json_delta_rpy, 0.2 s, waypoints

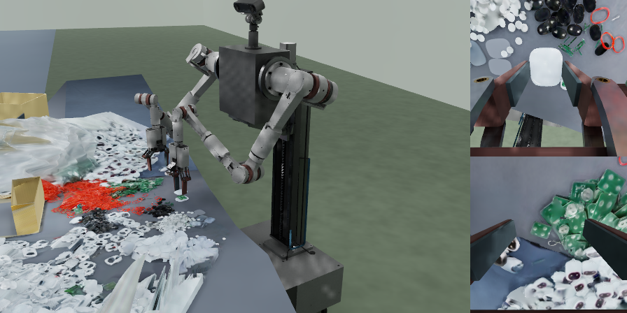R 370 -285 72, -1 -1 -100, 100 9 -1, 78. L 395 -9 75, 0 1 -100, 19 -98 -1, 41. Base. Camera 1172 1620 872, -50 -79 -34, -84 54 0

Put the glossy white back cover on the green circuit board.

{"right": {"position": {"x": 0.5, "y": -4.9, "z": -0.4}, "rotation": {"roll": -0.3, "pitch": 0.0, "yaw": -0.3}, "grip": 1.00}, "left": {"position": {"x": -24.0, "y": -35.8, "z": -3.0}, "rotation": {"roll": 0.0, "pitch": 0.0, "yaw": -3.5}, "grip": 0.47}}
